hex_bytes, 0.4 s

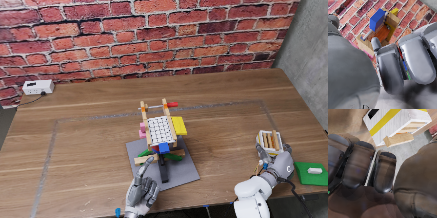R 419 790 463, 2 64 77, -100 -3 5, 91, tips -72 -115 230, -71 -222 230, -26 -147 133, -5 -150 127, 11 -158 120. L -44 650 322, 57 -72 41, 28 63 72, 58, tips -80 135 218, -79 204 218, -34 149 119, -14 153 120, 4 157 115. Camera 873, 0 76 65, 100 0 0

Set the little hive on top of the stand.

86376484B89689A83D00E8008008008008008008008008008008008008008008008008008008008008005CF800800800800800800800800800800800800800800800
